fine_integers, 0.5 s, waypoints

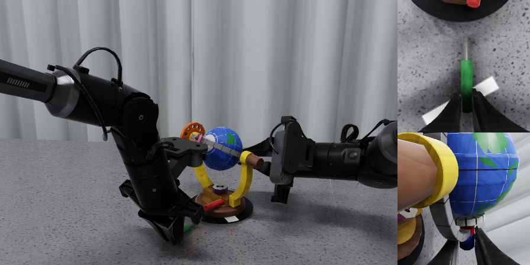R 470 -67 81, 47 85 -21, 54 -9 84, 13. L 320 39 13, 30 -18 -94, -50 -87 0, 9. Camera -311 -83 391, 94 12 -32, 13 -99 0
46991,-6678,8125,-12128,-21059,-19584,1301,32043,3914,1288,29002,-7764,5208,894

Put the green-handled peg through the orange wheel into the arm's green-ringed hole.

47012,-6679,8149,-12127,-21061,-19587,912,31947,4008,3150,29018,-7769,5177,0
